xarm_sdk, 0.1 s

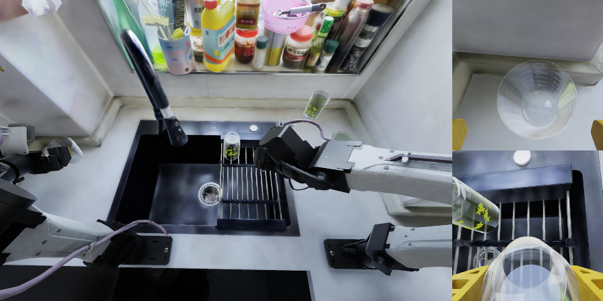R 254 -69 92, 60 15 -78, 2 -98 -18, 55. L 247 605 111, 75 21 -63, 18 -98 -12, 93. Camera -20 59 584, 51 1 -86, 2 -100 0
right.set_servo_cartesian([253.7, -68.6, 91.7, -167.1, -36.5, -6.8])
right.set_gripper_position(501)
left.set_servo_cartesian([246.6, 604.6, 110.6, -168.9, -50.3, 1.7])
left.set_gripper_position(841)

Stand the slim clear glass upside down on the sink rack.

right.set_servo_cartesian([253.8, -68.4, 91.9, -167.0, -36.6, -6.8])
right.set_gripper_position(351)
left.set_servo_cartesian([244.5, 600.0, 104.4, -170.5, -50.2, 2.9])
left.set_gripper_position(850)
